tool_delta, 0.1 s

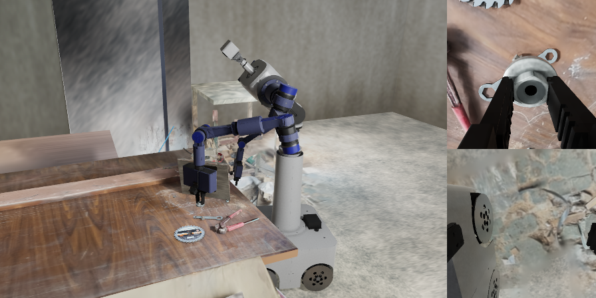R 87 1194 2593, -14 99 -3, -9 1 100, 82. L -98 774 1488, 0 100 0, -80 0 60, 20. Base. Camera 867, 0 34 94, 100 0 0

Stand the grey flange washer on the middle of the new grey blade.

R500500500 L507508489499501501485 B500500499
